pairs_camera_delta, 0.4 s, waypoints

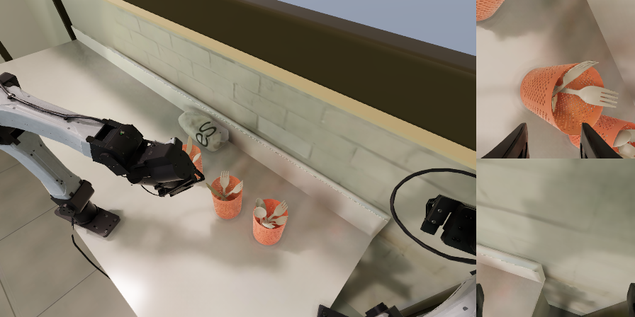R 396 100 449, 33 -20 92, 91 33 -25, 98. L -114 57 671, 46 18 87, 82 -46 -34, 37. Camera 713, 0 -66 -75

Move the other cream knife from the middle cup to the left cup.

R: position x=+0 y=+0 z=+0 grip=+1 | L: position x=+28 y=+21 z=+40 rotation rx=-0.7 ry=+1.8 rz=+0.0 grip=+1
